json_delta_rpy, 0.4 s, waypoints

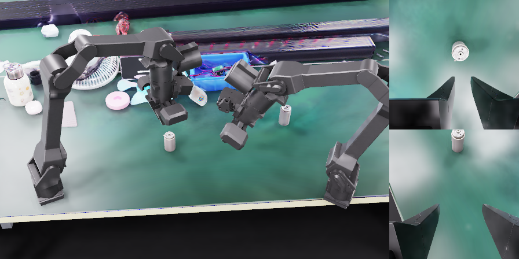R 111 -92 128, 18 45 -88, 93 -37 0, 53. L 166 89 124, -1 3 -100, -87 -49 -1, 20. Camera -828 -13 1036, 72 1 -69, 1 -100 0

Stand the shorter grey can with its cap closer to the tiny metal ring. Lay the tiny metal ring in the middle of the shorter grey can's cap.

{"right": {"position": {"x": 0.1, "y": 0.1, "z": 0.1}, "rotation": {"roll": 0.0, "pitch": 0.0, "yaw": 0.1}}, "left": {"position": {"x": -1.0, "y": 1.9, "z": 5.1}, "rotation": {"roll": -0.1, "pitch": -0.1, "yaw": 0.0}}}
